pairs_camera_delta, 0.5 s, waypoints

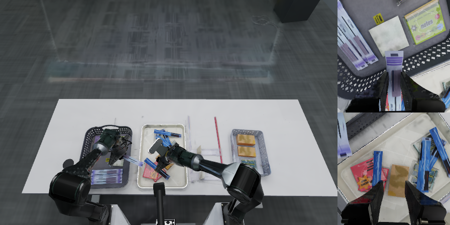R -29 223 950, -29 24 92, 61 -70 38, 37. L -235 215 963, 0 52 85, 42 -77 47, 19. Camera 1031, -1 -54 -84

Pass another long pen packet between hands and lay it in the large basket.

R: position x=+38 y=-35 z=+58 rotation rx=+1.4 ry=+4.2 rz=+0.8 grip=+1 | L: position x=-92 y=+42 z=-13 rotation rx=-0.9 ry=-9.0 rz=-15.3 grip=-13
